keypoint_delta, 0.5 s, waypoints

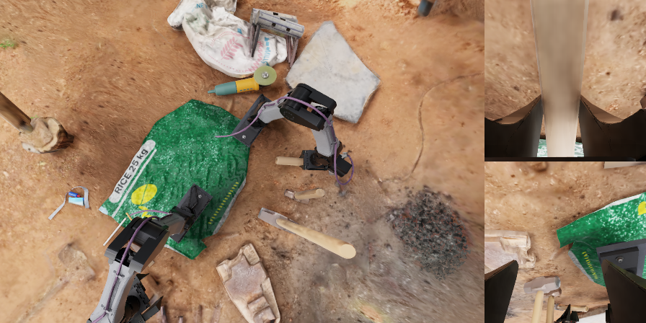R -309 927 -277, 2 100 2, -59 0 81, 87. L 267 1097 191, 0 100 4, -2 4 -100, 35. Camera 1160, 0 98 17, 100 0 0

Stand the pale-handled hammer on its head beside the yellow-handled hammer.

R500500500503500497497500504 L483436486455494524450498454
